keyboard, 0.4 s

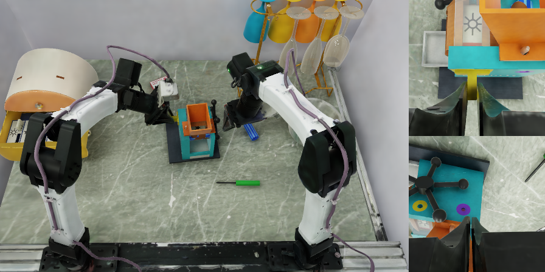R 96 806 521, -9 99 10, 32 12 -94, 0. L -74 837 571, 84 54 12, 14 0 -99, 10. Camera 960, 3 85 52, 100 -3 0

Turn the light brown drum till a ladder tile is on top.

R> d1 f1 s1 L> x10
